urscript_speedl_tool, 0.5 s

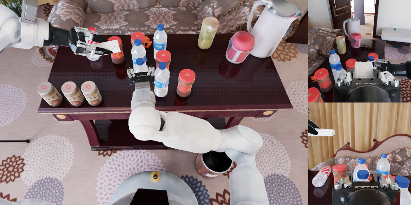R -56 568 512, -11 17 98, 99 -1 12, 55. L -154 461 480, 83 51 25, 29 1 -96, 50. Camera 764, 0 87 50, 100 0 0

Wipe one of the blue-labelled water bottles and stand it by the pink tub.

speedl(in_tool([0.002, -0.001, -0.001, 0.00, -0.02, 0.01]), a=5) # right
rq_move(255) # right
speedl(in_tool([0.000, 0.000, 0.000, 0.00, 0.00, 0.00]), a=5) # left
rq_move(238) # left
